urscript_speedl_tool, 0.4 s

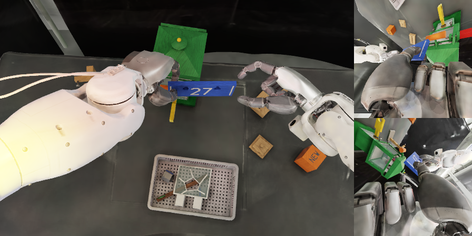R 153 686 289, -90 43 5, -7 -3 -100, 44, tips -52 -67 200, -49 -122 200, -25 -77 96, -5 -80 91, 13 -87 82. L -5 669 285, 34 94 3, -4 -1 100, 8, tips -40 86 191, -40 102 191, -25 77 98, -4 79 93, 14 85 83. Camera 950, 0 95 30, 100 0 0

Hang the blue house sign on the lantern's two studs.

speedl(in_tool([0.008, 0.001, -0.005, -0.07, 0.13, -0.12]), a=5) # right
rq_move(131) # right
set_thumb([0.000, 0.000, 0.000]) # right
set_index([0.000, 0.000, 0.000]) # right
set_middle([0.000, 0.000, 0.000]) # right
set_ring([0.000, 0.000, 0.000]) # right
set_little([0.000, 0.000, 0.000]) # right
speedl(in_tool([0.000, 0.000, 0.000, 0.00, 0.00, 0.00]), a=5) # left
rq_move(255) # left
set_thumb([0.000, 0.000, 0.000]) # left
set_index([0.000, 0.000, 0.000]) # left
set_middle([0.000, 0.000, 0.000]) # left
set_ring([0.000, 0.000, 0.000]) # left
set_little([0.000, 0.000, 0.000]) # left
